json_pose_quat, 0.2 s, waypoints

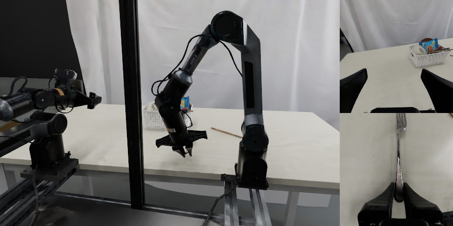R 118 -112 33, 43 -24 -87, -1 -97 26, 16. L 182 262 194, 96 -18 -22, -20 -98 -9, 100. Camera -616 -167 413, 94 14 -31, 15 -99 0
{"right": {"position": [0.118, -0.112, 0.033], "rotation": [0.128, 0.966, 0.024, 0.221], "gripper": 0.016}, "left": {"position": [0.182, 0.262, 0.194], "rotation": [0.028, 0.774, -0.106, 0.624], "gripper": 0.100}}

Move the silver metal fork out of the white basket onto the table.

{"right": {"position": [0.118, -0.112, 0.032], "rotation": [0.131, 0.966, 0.024, 0.220], "gripper": 0.031}}
